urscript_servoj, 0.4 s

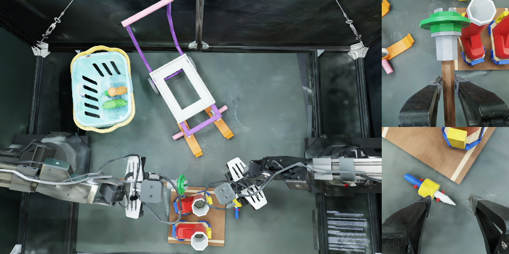R joints 1 1 40 36 36 -53, -85 -122 65, -36 27 -89, 85 49 -20, 50. L joints -13 -15 41 17 29 -27, -58 108 171, 0 -60 -80, -100 0 0, 12. Camera 3 7 866, 15 2 -99, 1 -100 -1
servoj([0.0152, 0.0212, 0.6967, 0.6317, 0.6292, -0.9197]) # right
rq_move(40) # right
servoj([-0.2354, -0.2681, 0.7141, 0.3047, 0.5034, -0.4674]) # left
rq_move(205) # left

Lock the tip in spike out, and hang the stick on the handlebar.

servoj([-0.0046, 0.0532, 0.6600, 0.6529, 0.7412, -1.2431]) # right
rq_move(37) # right
rq_move(255) # left
